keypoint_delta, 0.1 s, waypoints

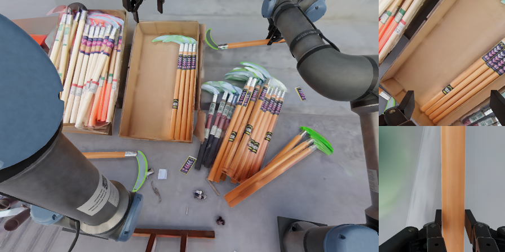R 436 537 895, -10 97 22, -13 -24 96, 29. L -136 284 613, -13 98 16, 76 0 65, 88. Camera 738, 0 84 54, 100 0 0

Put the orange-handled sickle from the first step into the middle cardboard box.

R499498499497493530504507473 L500500499500499501498499503
